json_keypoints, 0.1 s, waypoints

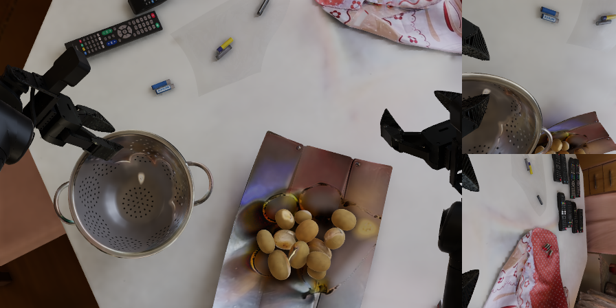R 486 -345 210, 78 20 -59, 25 -97 0, 95. L 482 200 130, -13 -55 -82, -86 -35 37, 47. Camera 190 6 1210, 22 -2 -98, -10 -99 0
{"right": {"points": [392.1, -368.5, 281.1, 471.6, -289.2, 210.0, 500.0, -400.2, 210.2]}, "left": {"points": [497.9, 266.2, 229.3, 453.5, 188.2, 142.9, 510.9, 211.9, 117.9]}}

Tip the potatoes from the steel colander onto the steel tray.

{"left": {"points": [499.1, 276.5, 245.4, 455.5, 197.9, 158.8, 514.4, 221.9, 134.3]}}
